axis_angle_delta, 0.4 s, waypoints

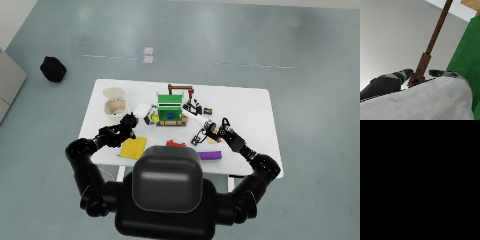R 534 -82 162, 99 1 -13, -5 93 -36, 26, tips -25 136 200, -32 178 214, -39 127 163, -60 130 156, -82 134 150. L 507 137 27, 8 -56 -83, 98 -12 17, 86, tips 26 93 187, 24 210 191, 37 127 148, 58 132 141, 79 136 135. Camera -81 -48 1099, 47 2 -88, 4 -100 -1

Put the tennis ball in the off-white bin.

right gripper: 3.1; thumb: 0.0 0.1 0.0; index: 0.0 0.0 0.0
left position: 0.2 -1.2 -1.8; gripper: 8.4; thumb: 0.0 0.0 0.0; index: 0.0 0.0 0.0
